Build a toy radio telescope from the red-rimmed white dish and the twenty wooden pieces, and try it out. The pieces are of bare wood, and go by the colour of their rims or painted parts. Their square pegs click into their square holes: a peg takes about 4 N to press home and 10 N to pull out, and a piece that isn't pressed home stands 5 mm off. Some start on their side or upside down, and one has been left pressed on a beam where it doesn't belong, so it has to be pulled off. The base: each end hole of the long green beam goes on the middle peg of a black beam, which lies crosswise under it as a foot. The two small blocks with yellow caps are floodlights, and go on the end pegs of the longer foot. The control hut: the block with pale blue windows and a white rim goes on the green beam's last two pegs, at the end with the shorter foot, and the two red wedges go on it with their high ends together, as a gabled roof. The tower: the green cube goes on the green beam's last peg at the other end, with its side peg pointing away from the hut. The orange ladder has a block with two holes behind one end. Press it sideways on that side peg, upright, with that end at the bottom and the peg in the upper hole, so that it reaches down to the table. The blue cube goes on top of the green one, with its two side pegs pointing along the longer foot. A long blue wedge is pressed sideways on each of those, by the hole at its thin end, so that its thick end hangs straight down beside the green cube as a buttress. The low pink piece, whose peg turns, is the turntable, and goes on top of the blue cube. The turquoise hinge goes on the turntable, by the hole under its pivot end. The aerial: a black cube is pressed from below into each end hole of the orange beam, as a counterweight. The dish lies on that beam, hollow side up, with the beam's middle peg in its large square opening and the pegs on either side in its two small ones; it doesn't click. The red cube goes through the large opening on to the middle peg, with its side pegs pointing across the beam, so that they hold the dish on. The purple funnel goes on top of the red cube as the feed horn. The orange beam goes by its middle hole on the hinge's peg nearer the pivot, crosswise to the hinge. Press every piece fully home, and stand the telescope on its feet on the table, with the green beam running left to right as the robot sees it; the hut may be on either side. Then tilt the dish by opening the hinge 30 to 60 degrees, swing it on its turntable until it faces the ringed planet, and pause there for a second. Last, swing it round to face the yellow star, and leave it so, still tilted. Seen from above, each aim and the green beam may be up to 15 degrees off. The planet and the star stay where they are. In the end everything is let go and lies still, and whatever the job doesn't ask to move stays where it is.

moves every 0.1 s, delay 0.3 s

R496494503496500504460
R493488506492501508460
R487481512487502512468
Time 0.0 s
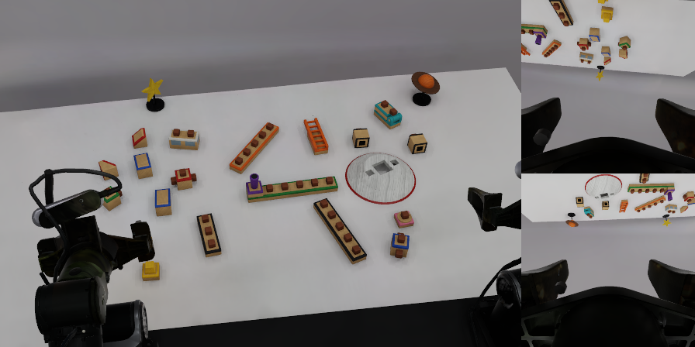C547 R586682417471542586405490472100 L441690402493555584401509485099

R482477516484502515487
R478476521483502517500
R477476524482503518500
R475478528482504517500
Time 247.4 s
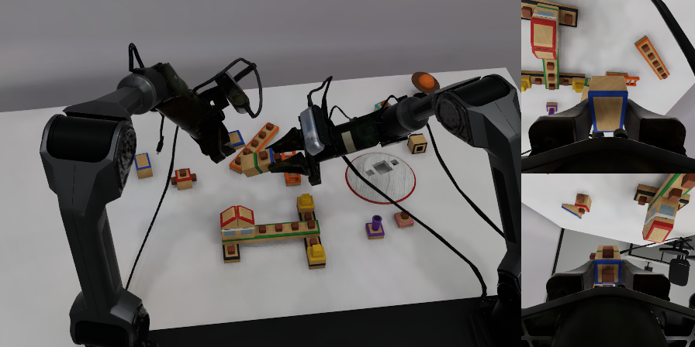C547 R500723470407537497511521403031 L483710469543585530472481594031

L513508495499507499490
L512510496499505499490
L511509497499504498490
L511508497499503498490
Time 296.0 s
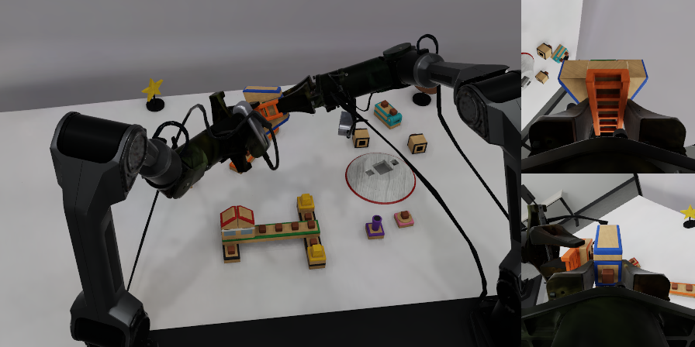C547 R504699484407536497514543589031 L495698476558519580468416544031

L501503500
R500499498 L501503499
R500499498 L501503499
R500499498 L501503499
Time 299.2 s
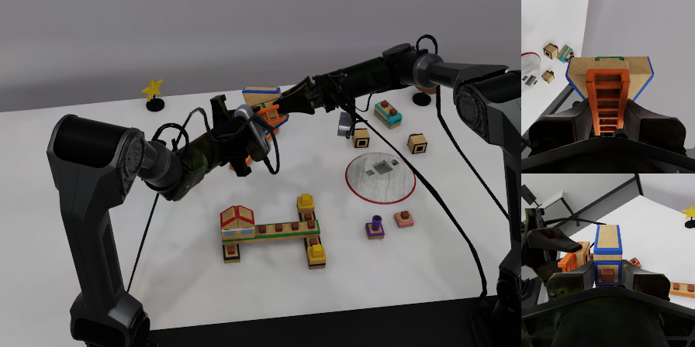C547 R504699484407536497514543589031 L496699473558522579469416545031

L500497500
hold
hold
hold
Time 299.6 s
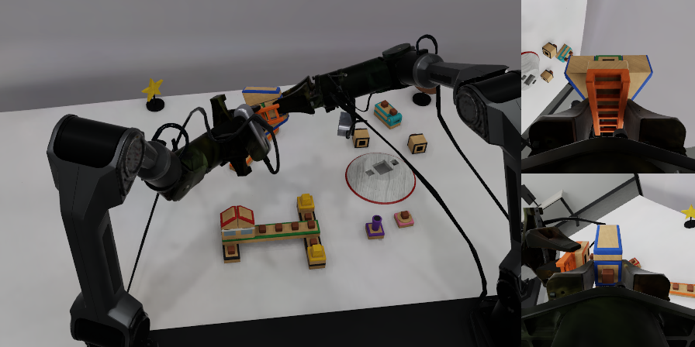C547 R504699484407536497514543589031 L496698473558521579469416545031

L499501503
L500502505
L500502505
L501503504
L501504503
L501504502
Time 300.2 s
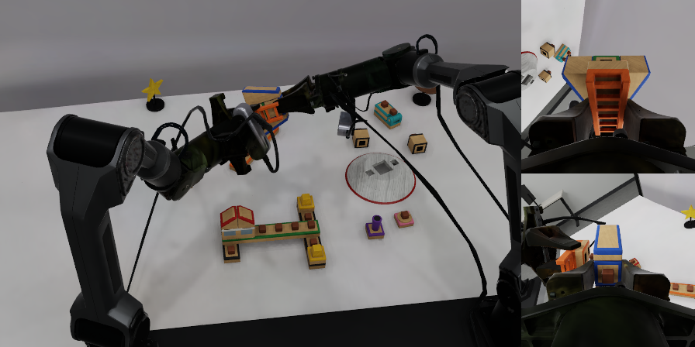C547 R504699484407536497514543589031 L495698474558520579468416544031

L501504503
L501504503
L502504503
L502504503
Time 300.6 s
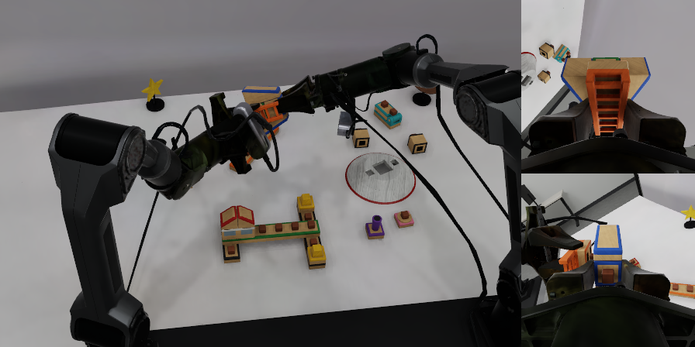C547 R504699484407536497514543589031 L495698474558520579468416544031

L502504503
L502503503
L502503502
L501503501
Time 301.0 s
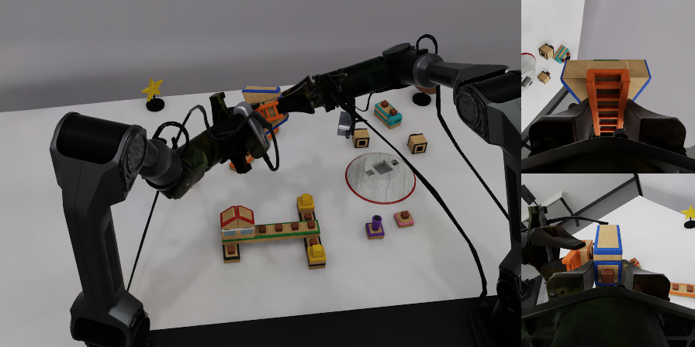C547 R504699484407536497514543589031 L495698475558520579468416544031

L501503501
L501503501
L501503501
L501503501
L501502500
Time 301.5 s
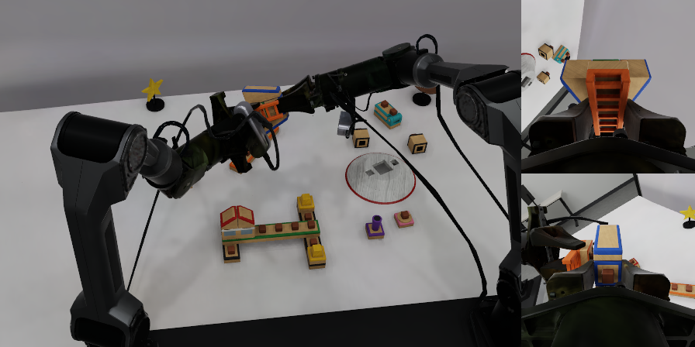C547 R504699484407536498514543589031 L496699476558520579468416544031

hold
hold
hold
hold
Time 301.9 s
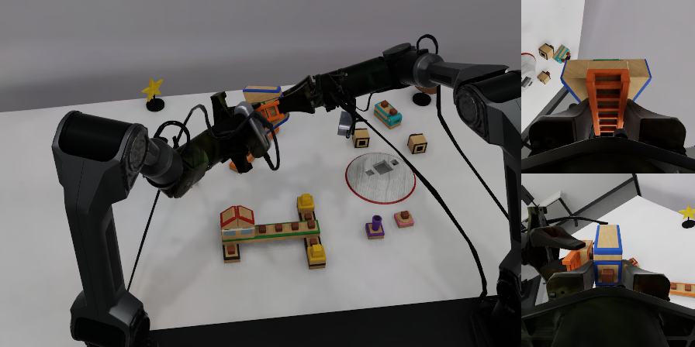C547 R504699485407536498514543589031 L496699476558520579468416544031

hold
L499499497
L499497494
L498496492
L497496490
L497496489
L498499493
L499501497
L500501498
L500501498
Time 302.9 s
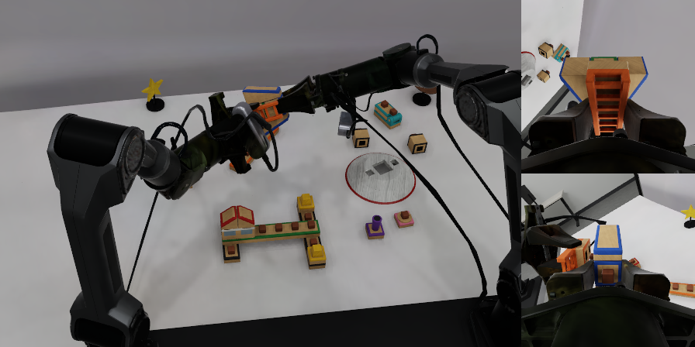C547 R504699484407536497514543589031 L495697474558519579468416544031

L500501498
L500501498
L500501498
L500501498
L500501498
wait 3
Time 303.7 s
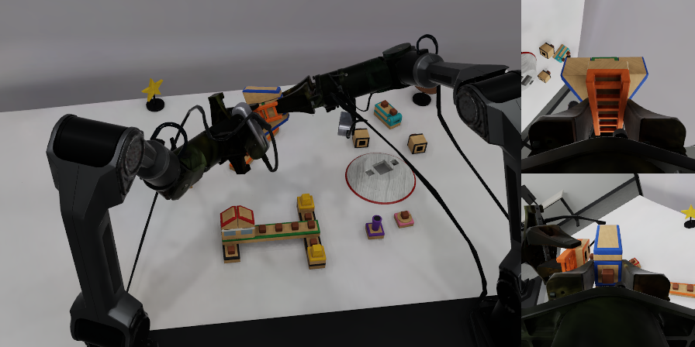C547 R504699484407536497514543589031 L495698474558520579468416544031

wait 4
L501501503
L501503505
L501503505
L501502505
L501500505
L501499505
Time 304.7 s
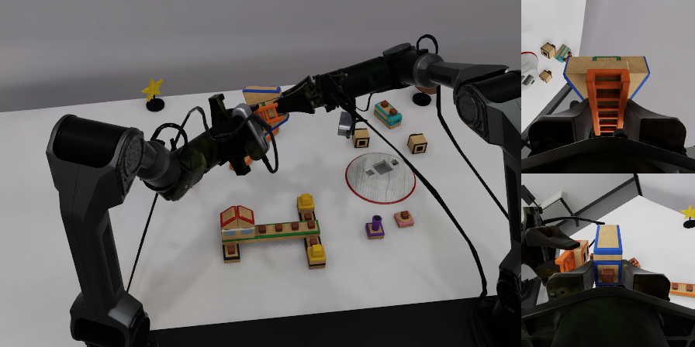C547 R504699484407536497514543589031 L495699473558521579469416545031

L501499505
L501499506
L501499505
L501500504
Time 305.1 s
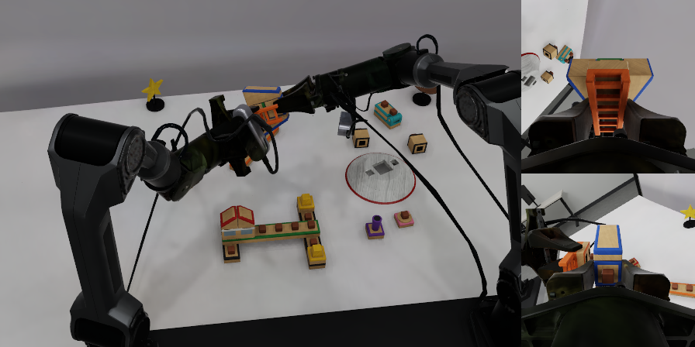C547 R504699484407536497514543589031 L495699474558521579469417545031

L500500504
L500499504
L500499504
L500498504
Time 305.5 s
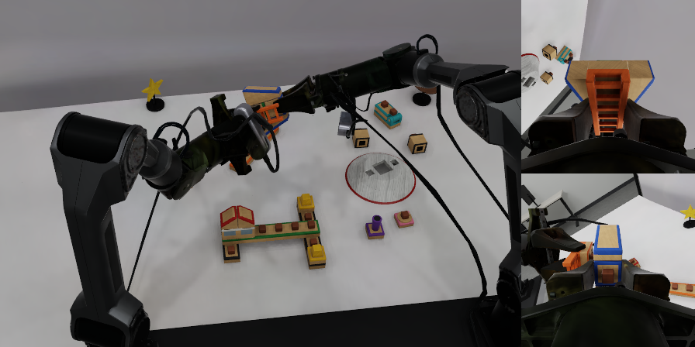C547 R504699484407536497514543589031 L496700475558521579469417546031

L500498503
L500498503
L500498502
L500498502
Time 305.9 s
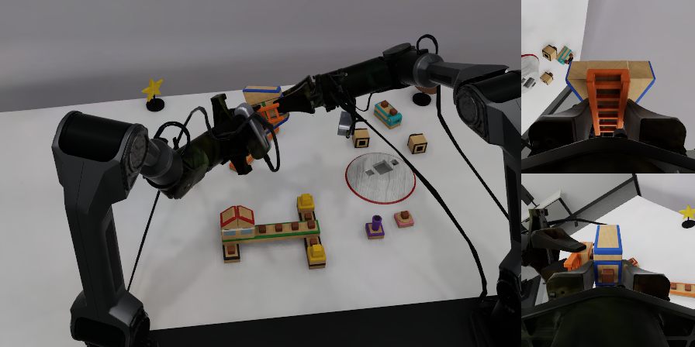C547 R504699485407536498515543589031 L496700475558521579469417545031

R500500498 L500498502
R500499498 L500498502
R500499498
R499500498
R499500498
hold
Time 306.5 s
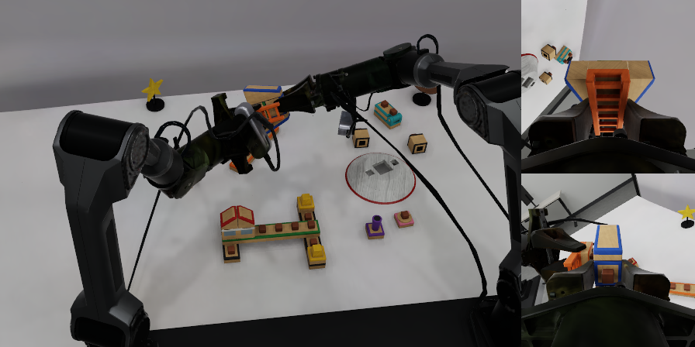C547 R504699485407536498515543589031 L496699476558520579468416545031

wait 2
L500501501
L500502503
R494494488500495501490 L498507507498499501490
R487487476500491503490 L495512510497498501490
R487486476500491503490 L495512509497498501490
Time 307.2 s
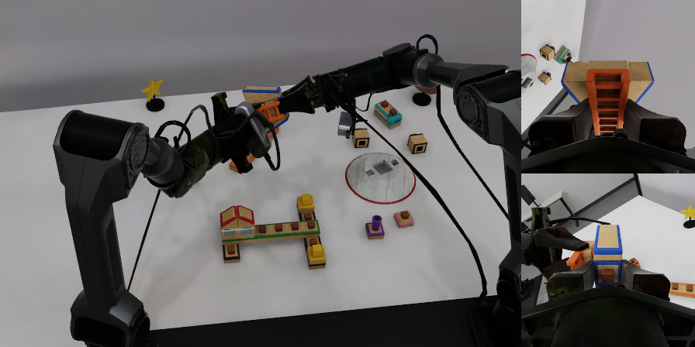C547 R504699484407536497514543589031 L496700476558520579468416545031

R483483468500488504490 L493514508494494500490
R479478460499485505490 L491516508491491500490
R479478461499485505490 L491515508491496503490
R480478461499485506490 L491515507492503506490
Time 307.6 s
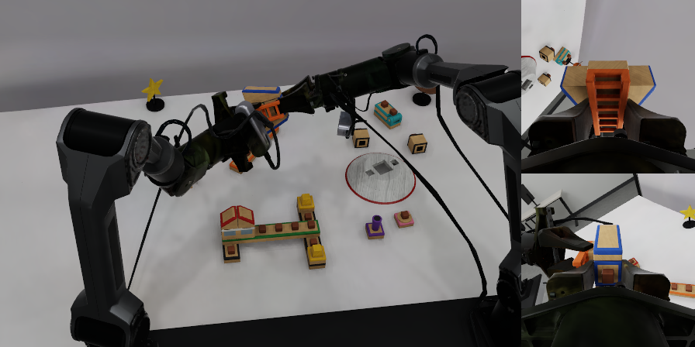C547 R504699484407536498514542589031 L496700478558520579468416545031

R480478460498485506490 L491514507495502500490
R480479459499485506490 L491515505498498495490
R480479459499485506490 L492516504500494500490
R480480458499484506490 L492515504500493508490
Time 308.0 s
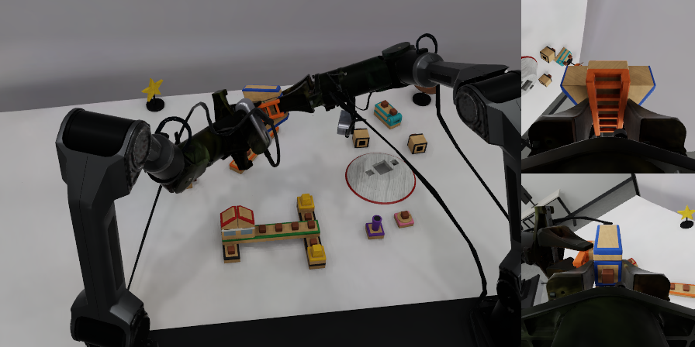C547 R504699485407537499516543589031 L496700479560522577470417546031

R480479458498485506490 L492515504496494506490
R481479458497485506490 L492515504491496502490
R485484466496488505490 L494511502492497501490
R489488473496490504490 L495509501494498501490
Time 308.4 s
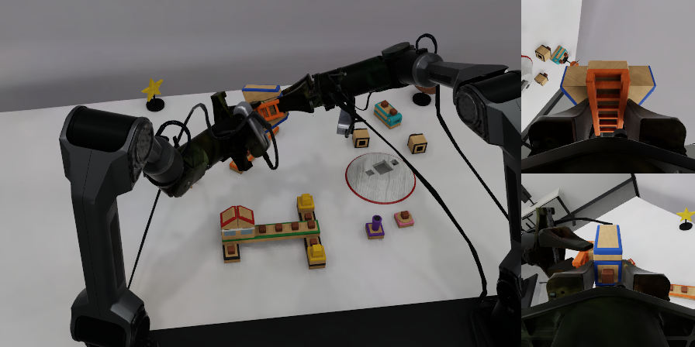C547 R504699485407537499515540591031 L496701479558518579468415542031

R492490478497492503490 L497507501495498501490
R494492482497494503490 L498506500496499501490
R493493482497494503490 L498506500496499501490
R495494485497495502490 L498505499497499501490
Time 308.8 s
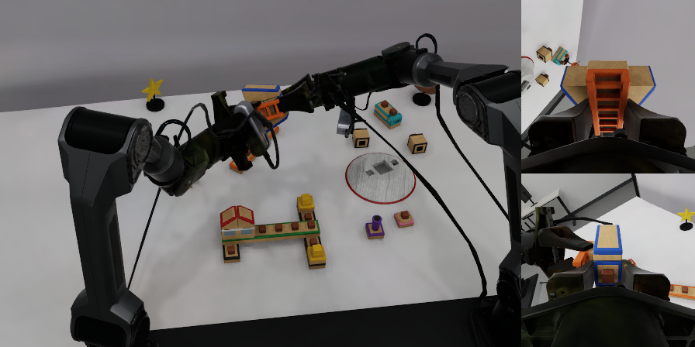C547 R504699485407537499515540590031 L496700479558519579468416543031

R496495488498496502490 L498503498497499501490
R497496491498496502490 L499502498
R498498493498497501490 L499501497498499501490
R500499495498498501490 L499501497
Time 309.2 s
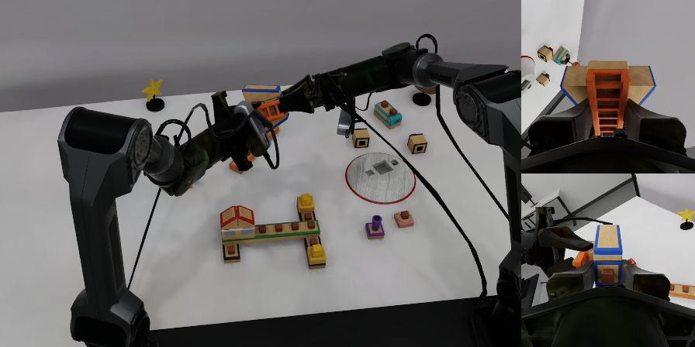C547 R504699485407537499515541590031 L496700478558519579469416544031

R501501498498499500490 L499500496498500500490
R501502499 L499500496
L499500497
L499500497
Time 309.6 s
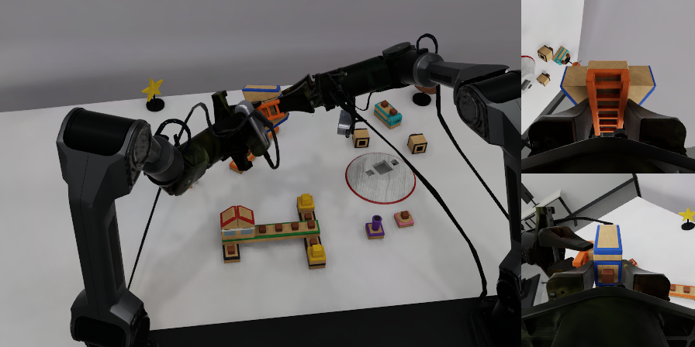C547 R504699485407536498514541590031 L496700478558520579469416544031

L499500498
L499501498
L499501498
L499501498
L499501498
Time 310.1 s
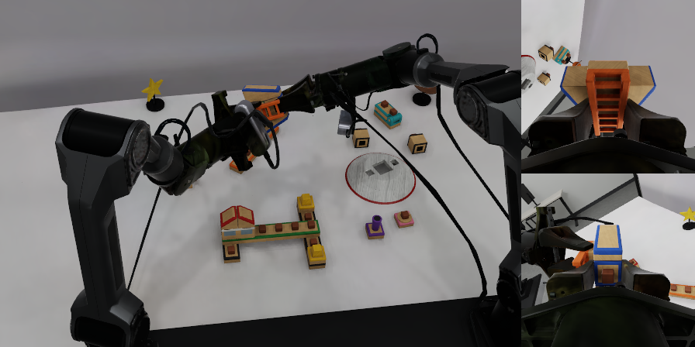C547 R504699484407536497514542590031 L496700478558520579469416545031

hold
hold
hold
hold
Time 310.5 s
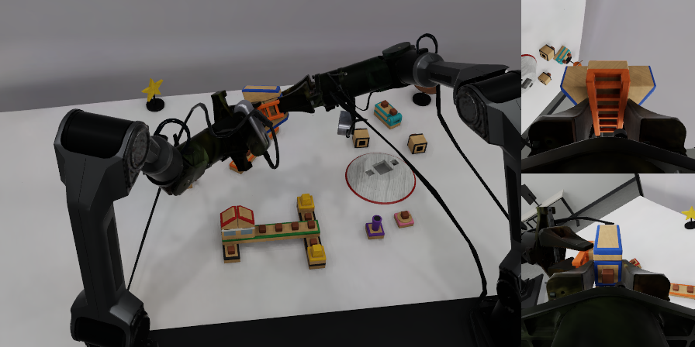C547 R504699484407536496513543589031 L496700477558521579469416545031

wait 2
L500500500501500500514
L500500500501500500514
L500500500501500500512
R500498501
R500497501
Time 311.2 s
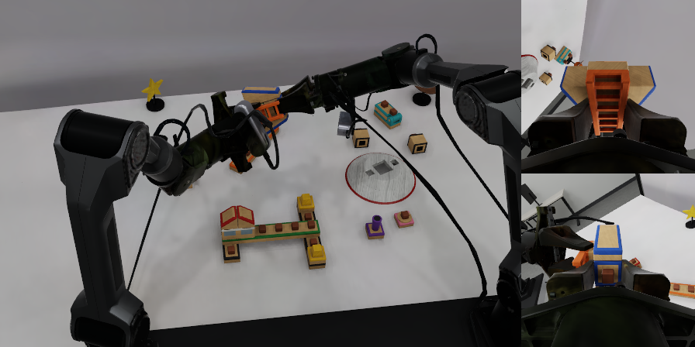C547 R504699484407537496513543589031 L496700477558521579469417545042

R500497501
R500497501
R502501502503499499490 L497500495
R505506503505496497490 L493499490
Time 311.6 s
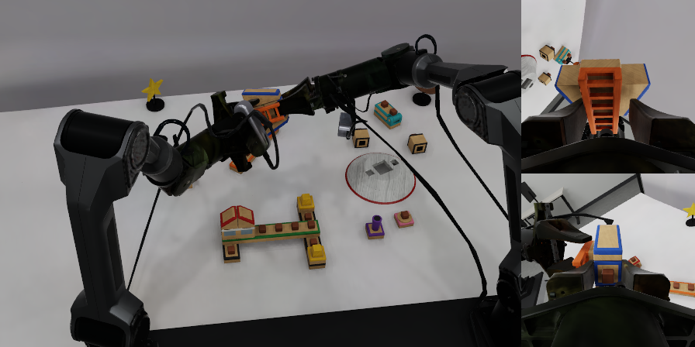C547 R504700484407537496513543589031 L496700477558520579469416545043

R504511494509491494490 L485496482
R502517485512487491490 L480492478500499501500
R501519479513485490490 L470494484497495502500
R500519478513485490490 L462497492495491502500
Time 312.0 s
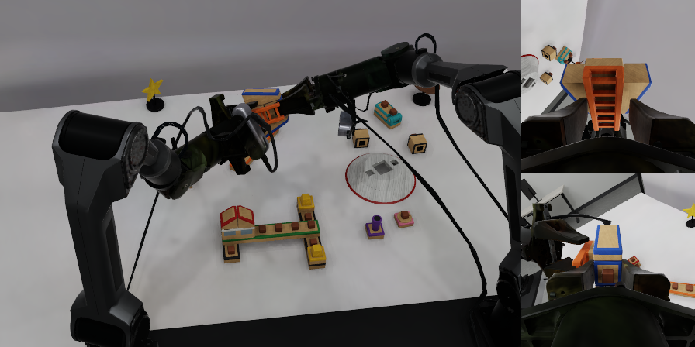C547 R504700484408539494511539591031 L494700474558521579469416545043

R498514480510487492490 L464503497493490503500
R499513481510487492490 L462509501491489504500
R501512482511487492490 L461511505489488505500
R502510484511488493490 L464511505490488505500
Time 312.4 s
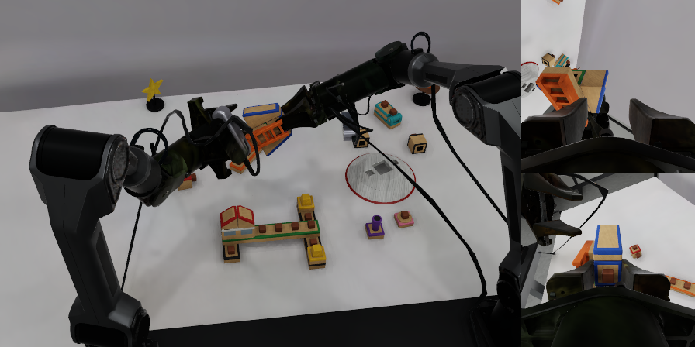C547 R504706478414549486500526597031 L482697470551523583467417544043

R502509484511487494490 L461511507490487505500
R503508484512487494490 L459508509490486505500
R503508485511488494490 L461506509491487504500
R504509485511487493490 L460505509491487504500
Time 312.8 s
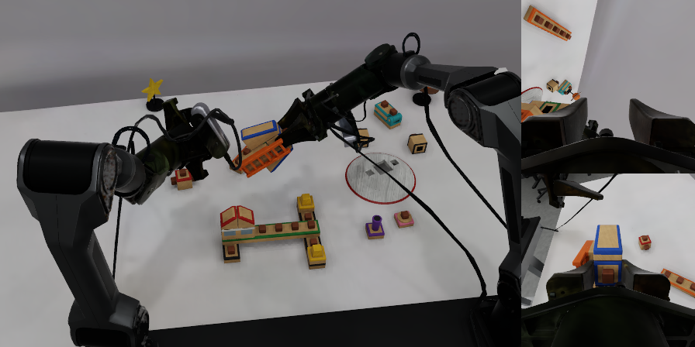C547 R504710473420557481488517598031 L471700471539534586465419548043

R505510484511487493490 L459506509491486504500
R505510486510488494490 L462505508492487504500
R506510485511486493490 L462505508492488504500
R508512485513483492490 L462504508492487504500
